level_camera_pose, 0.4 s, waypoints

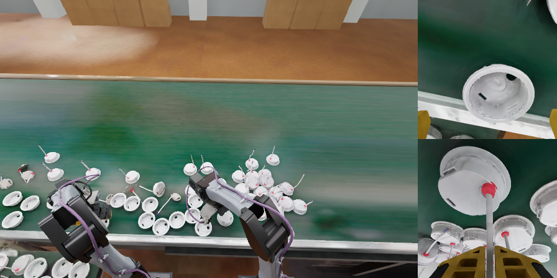R 75 812 351, 41 90 18, -61 12 79, 3. L -486 839 300, -3 100 0, 97 3 22, 92. Camera 902, 0 74 68, 100 -1 0
R519703338541590518439512579003 L378710325497600500597503522092

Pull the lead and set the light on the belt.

R520702336542589516438516577000 L380710324500600499598500522093
